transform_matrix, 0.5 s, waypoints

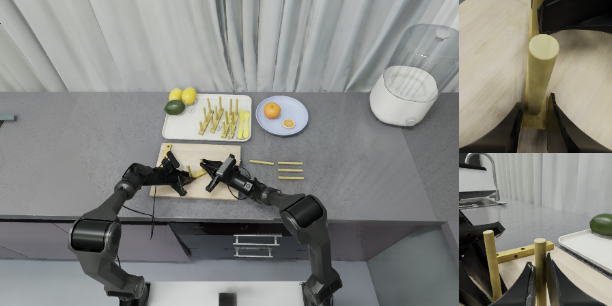R 391 74 87, 53 85 0, 85 -53 0, 8. L 363 132 34, 37 -60 -71, -85 -52 -1, 18. Camera -137 -38 942, 56 2 -83, 0 -100 -3
right matrix: -0.004 0.848 0.530 0.391 -0.001 -0.530 0.848 0.074 1.000 0.003 0.003 0.087; gripper: 0.008
left matrix: 0.366 -0.854 0.370 0.363 -0.610 -0.520 -0.598 0.132 0.703 -0.007 -0.711 0.034; gripper: 0.018

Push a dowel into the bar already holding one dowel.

right matrix: 0.000 0.851 0.526 0.388 0.007 -0.526 0.851 0.072 1.000 0.004 -0.006 0.085; gripper: 0.034
left matrix: 0.357 -0.861 0.361 0.361 -0.620 -0.508 -0.597 0.131 0.698 -0.011 -0.716 0.032; gripper: 0.000
